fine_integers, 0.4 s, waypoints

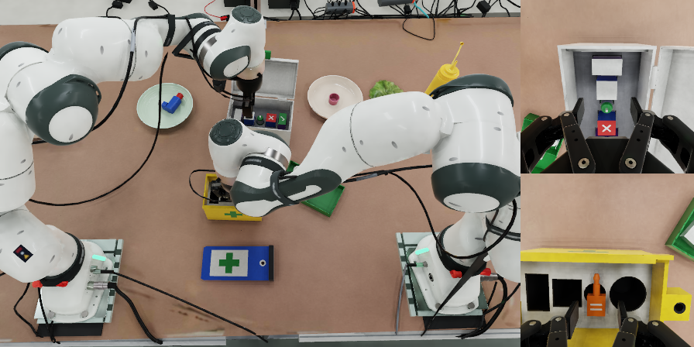R 168 63 95, -1 -2 -100, -4 -100 2, 48. L 454 24 143, -1 0 -100, 99 -14 -1, 64. Camera -231 7 1070, 44 -1 -90, -3 -100 0
16799,6266,9470,31221,-666,-75,4784,45397,2351,14348,-23661,-20578,38,6364

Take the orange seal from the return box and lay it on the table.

16883,6455,8481,31409,-654,48,4794,45421,2367,14338,-23662,-20577,35,6409
